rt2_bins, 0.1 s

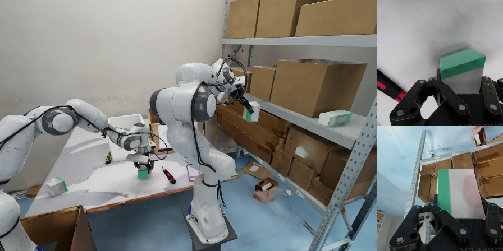R 227 -749 452, -17 -61 -77, 96 -27 0, 71. L 404 -136 30, 0 0 -100, 51 86 0, 57. Camera -607 -98 808, 86 -29 -41, -32 -95 0

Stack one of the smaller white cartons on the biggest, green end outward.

0 122 121 131 127 128 125 166 128 128 128 128 128 128 205
